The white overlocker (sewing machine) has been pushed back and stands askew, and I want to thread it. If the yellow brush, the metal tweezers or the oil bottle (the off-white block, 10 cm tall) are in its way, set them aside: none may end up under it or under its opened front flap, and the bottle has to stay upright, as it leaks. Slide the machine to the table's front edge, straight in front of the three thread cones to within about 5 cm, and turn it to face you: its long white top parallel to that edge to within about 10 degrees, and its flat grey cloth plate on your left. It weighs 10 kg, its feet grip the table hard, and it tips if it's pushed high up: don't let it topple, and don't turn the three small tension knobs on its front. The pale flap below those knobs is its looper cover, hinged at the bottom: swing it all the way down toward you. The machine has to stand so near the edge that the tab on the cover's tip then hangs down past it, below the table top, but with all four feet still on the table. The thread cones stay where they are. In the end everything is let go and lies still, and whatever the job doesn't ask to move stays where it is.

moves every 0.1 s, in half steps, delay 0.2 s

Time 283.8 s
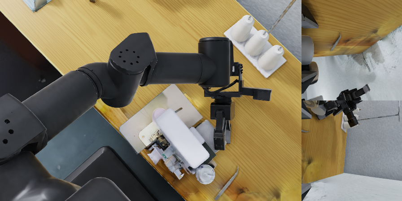C578 R557722222561528574577498437107e465677124 L547749273502532405462413470080e480687305

L490418562487468501500
L485446550490476501460
L487474530493486501460
L486486517493490501460
L487488522496488501478
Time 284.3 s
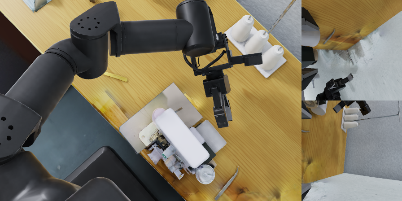C578 R557722222561528574577498437107e465677124 L546735286523528407467412466071e464684319

L487488522496488501490
L487486522494490500500
L489490518496492501500
L486494517496492501500
L483496520496490501500
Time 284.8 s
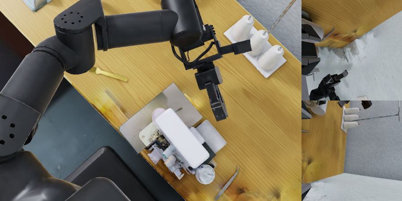C578 R557722222561528574577498437107e465677124 L543731291532523408471410467031e456685323

L480500523496490501500
L480498523496490501500
L482498521496490501500
L480496523496490501500
L480496523496490501500
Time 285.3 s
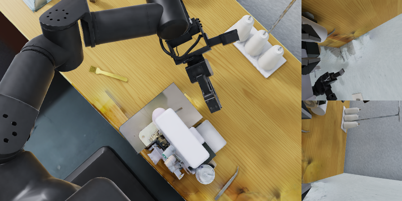C578 R557722222561528574577498437107e465677124 L539730297540520410474409468031e449686325

L486498515497494503500
L486502512497494503500
L482500516496490501500
L477502523496488501500
L479502521496490501500
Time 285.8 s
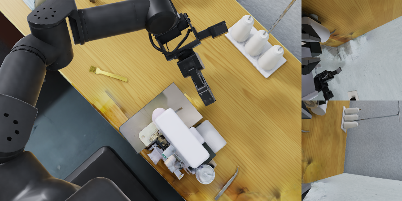C578 R557722222561528574577498437107e465677124 L535729301546517413477407470031e443687326

L480502520496490501500
L480500520496490501500
L479500521496490501500
L485500513497494500500
L485504513497494500500
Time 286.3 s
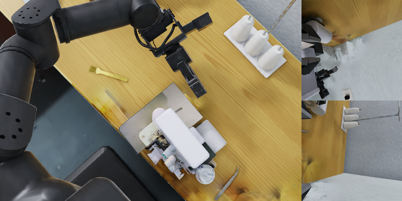C578 R557722222561528574577498437107e465677124 L530729306553515417481406471031e435687326

L481502514497492500500
L476504521496490501500
L477504520496490501500
L478504517496490501500
L476504518496490501500
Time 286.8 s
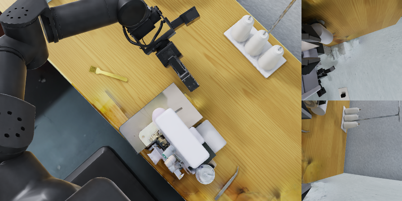C578 R557722222561528574577498437107e465677124 L526729310559512420483405473031e429687326

L476504518496490501500
L485502513497492500500e481508493
L484502512497492500500e479508491
L479502513496490501500
L475506517496490501500
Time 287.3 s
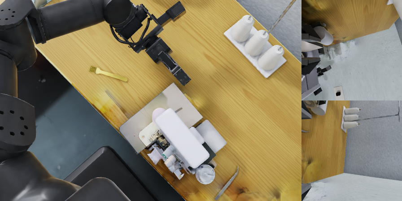C578 R557722222561528574577498437107e465677124 L520730315566510426486404475031e421687325

L475506517496490501500
L473504515494488502500
L473504515496488501500
L478506511496492501500
L477506504496490501500
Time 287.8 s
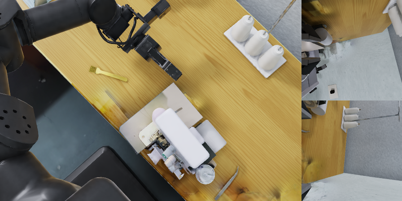C578 R557722222561528574577498437107e465677124 L514731319573507432489403478031e414687324

L476504503496488501500
L467510499494488502500
L469508498494486502500
L469510498494486502500
L477506498496492501500
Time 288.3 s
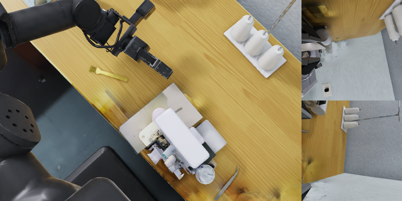C578 R557722222561528574577498437107e465677124 L508732320580505440492402481031e406685322

L481506490496494501500
L480504486496490501500
L474508480494488502500
L473510478494490502500
L476510478494490502500
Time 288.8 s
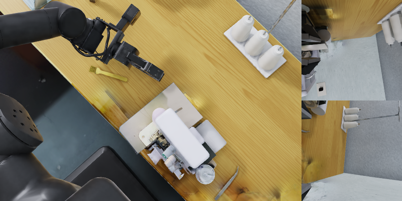C578 R557722222561528574577498437107e465677124 L504733319585503447493401484031e398682320

L477508480494488502500
L483506486497494503500
L483506483497496503500
L484502482496492501500
L479508473494490502500
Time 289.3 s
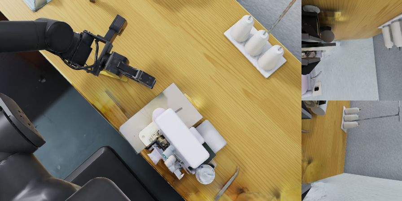C578 R557722222561528574577498437107e465677124 L498734315590502456496401488031e391677318

L479508473494490502500
L478508472494492502500e481488490
L479508473496492501500e484488490
L480508477496492501500
L486506481496494501500
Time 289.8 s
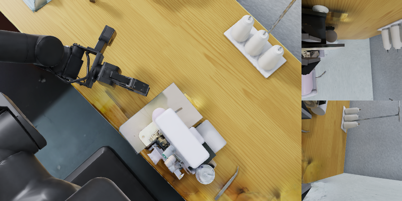C578 R557722222561528574577498437107e465677124 L494735310593501463497400491031e387673317

L487504482496494501500
L486502483496494501500
L484504482497496503500
L488504484497496503500
L490504485496496501500
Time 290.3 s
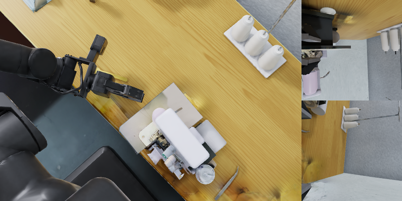C578 R557722222561528574577498437107e465677124 L491736306595500470498400494031e384670316

L490504485496496501500
L489504488497496500500
L491502489497496500500
L492504491
L494502490498496501500
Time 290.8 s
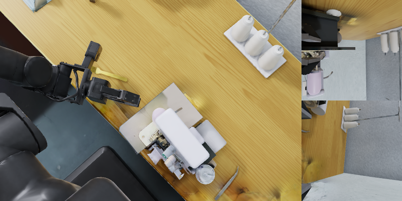C578 R557722222561528574577498437107e465677124 L488737303597500474499400496031e383669316

L494502490
L492502488497498503500
L492502491498498501500
L492504491497496500500
L492504491
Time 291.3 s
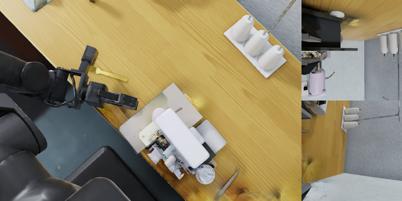C578 R557722222561528574577498437107e465677124 L487737301597500477500400497031e383668315

L494502490497496500500
L494502490
L494502490
L496500495
hold
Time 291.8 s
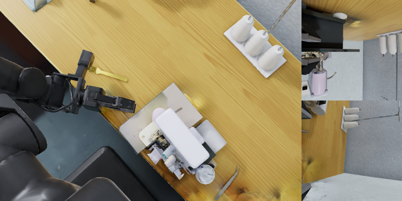C578 R557722222561528574577498437107e465677124 L485738299598500479500400498031e382668315

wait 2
Le482508479
Le468522457
L497504505e463526445
L494506502e463530439
L490510495e464534431
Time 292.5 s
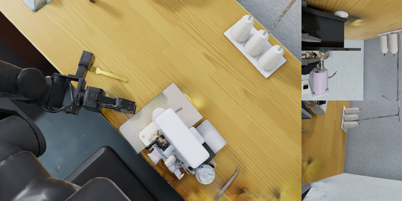C578 R557722222561528574577498437107e465677124 L486737299598499479498400498031e379671310

L484516490495498507500e461536422
L485512498498498507500e465538417
L486508502e472542413
L488508508e479546412
L490508506e486548411
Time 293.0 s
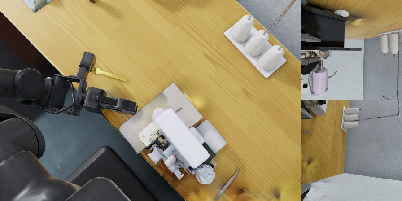C578 R557722222561528574577498437107e465677124 L486737298598499479498400500031e373678298

L490506504e493550410
L493504504e500554412
L494506502e509556413
L495504504e517558416
L496504501e524558418
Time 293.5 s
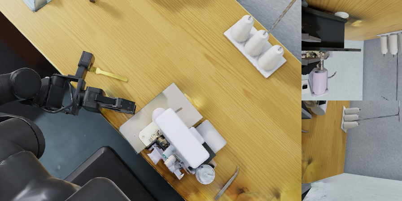C578 R557722222561528574577498437107e465677124 L486737298598500479499400500031e371686284

L496504501e531558420
L496506498e538558422
L497506500e546558425
L497504500e552556428
L499504498e559556433
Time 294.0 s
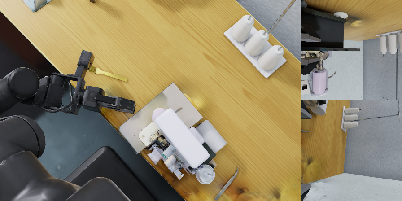C578 R557722222561528574577498437107e465677124 L485737299598500479500400499031e375697269

L497506497e564554436
L497504497
L497504497
L498506491
L499506493
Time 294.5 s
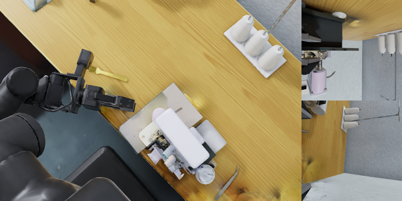C578 R557722222561528574577498437107e465677124 L485737300598500480500400498031e384706259

L500502497
hold
hold
hold
hold
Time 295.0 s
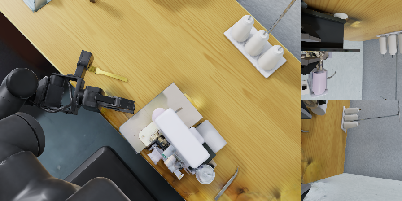C578 R557722222561528574577498437107e465677124 L485737299598500480500400499031e387708257

hold
hold
L506500498
L510502496
L513500494499504498500e489492518
L513498494e486490523
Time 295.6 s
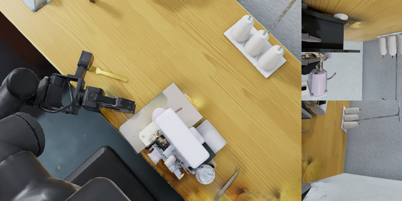C578 R557722222561528574577498437107e465677124 L485738299598501480501400499031e387708256

L509502492
L509502492
L509500495500502500500
L510498496
L510498496
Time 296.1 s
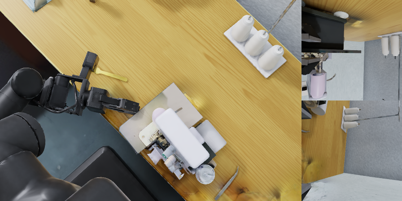C578 R557722222561528574577498437107e465677124 L488738298598501478501400500031e386707259

L510498496500502500500e495496515
L510498496e493494517
L508502493
L508502493
L509498495
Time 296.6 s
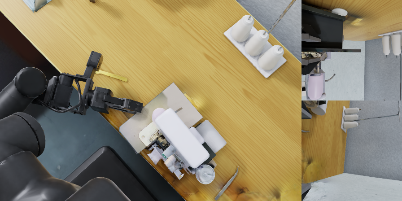C578 R557722222561528574577498437107e465677124 L491738297597500477500400499031e386707261

L510498496
L506496498499500498469
L504498499499500498469
L502498499500500500482
L502500499500500500493
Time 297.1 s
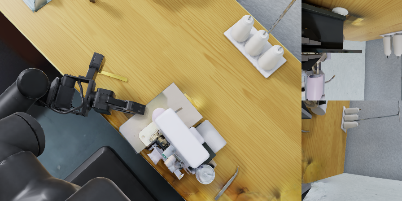C578 R557722222561528574577498437107e465677124 L492738296597500477500400500013e387708261

L502500499500500500493
L502500499500500500493
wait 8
L505492496500502497493
L505484493498502494493
L506476489498504491493
L508470488496504490493
L511462485495504485493
L513454481494506484493
L514450480499506487493e493494504
L514446477502506490493e487490501
L515440474503506492493
L515440474503504492492
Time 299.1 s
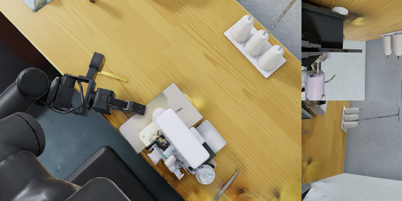C578 R557722222561528574577498437107e465677124 L492738296597501477501400499008e386707261

L515440474503504492492
L515442474503504492492
L517442477503506492492
L517444480502506490492
L515448487499504487492
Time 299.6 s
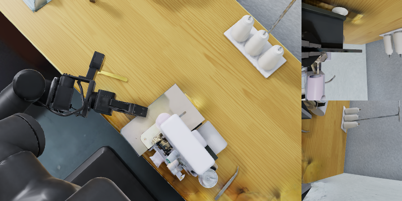C578 R557722222561528574577498437107e465677124 L493734295597508477507401492009e384706259

L512450492498502486492
L513450497498502483492e495496510
L514448501498502483492e495496512
L514448504498502483492
L517446507498500483492
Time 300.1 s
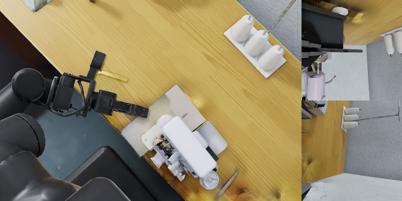C578 R557722222561528574577498437107e465677124 L494733294597511476509401489009e383705260

L518444511497498481492
L519440513499498480492
L520440517500502482492
L521440521500506482492
L525436526499508480492e514508546
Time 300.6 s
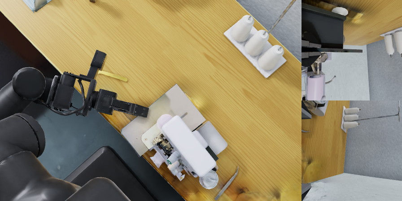C578 R557722222561528574577498437107e465677124 L494733294596511476509401490009e383705261

L537412521495514473490e518510564
L541408520496512471489
L538412522495510473490e522510553
L548394519494516468489e528510571
L554392525495518467489e533512580
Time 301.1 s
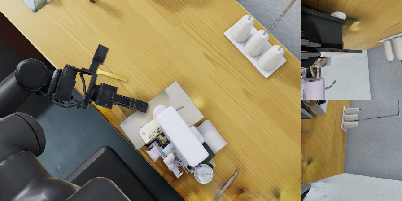C578 R557722222561528574577498437107e465677124 L493738298595516473513402488012e384705267

L549406529499514472489
L563394530498522467490e543512595
L570392535500516466490e544510587
L581392538498530467490e559512626
L567406537502514472490
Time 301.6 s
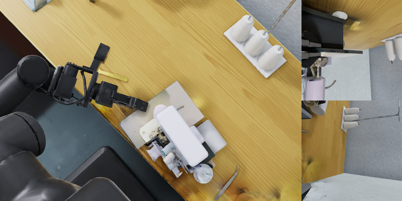C578 R557722222561528574577498437107e465677124 L494738299593514467512401490011e385706269

L588392540499528469490e566508625
L588396537501532470490e570508632
L500500500500500500490
L500500500
L503500500
